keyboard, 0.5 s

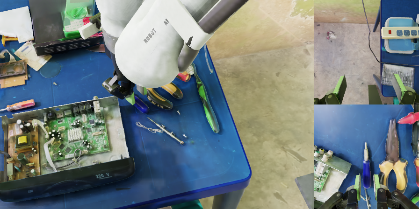R -54 668 452, 0 100 0, 73 0 68, 27. L -686 309 281, -11 88 46, 96 -3 28, 87. Camera 709, -1 85 53, 100 1 0

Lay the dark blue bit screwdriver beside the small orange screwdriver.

R> f7
